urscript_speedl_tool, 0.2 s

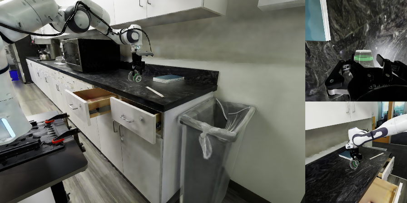R -118 189 1146, 0 100 -1, -70 0 -71, 73. Camera 248, 0 34 94, 100 -1 0

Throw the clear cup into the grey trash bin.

speedl(in_tool([-0.018, -0.001, -0.020, 0.01, -0.01, 0.05]), a=5)
rq_move(45)
